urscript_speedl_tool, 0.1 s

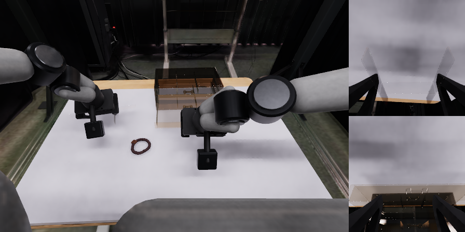R 71 375 316, -1 87 49, -100 0 -2, 60. L -231 401 396, -8 93 35, -97 0 -23, 72. Base. Camera 475, 0 72 69, 100 -1 0

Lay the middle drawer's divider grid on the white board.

speedl(in_tool([0.038, 0.035, 0.034, 0.03, 0.05, -0.06]), a=5) # right
rq_move(84) # right
speedl(in_tool([0.006, 0.007, 0.048, 0.00, 0.00, 0.00]), a=5) # left
rq_move(71) # left
set_base([0.000, 0.000, 0.00])
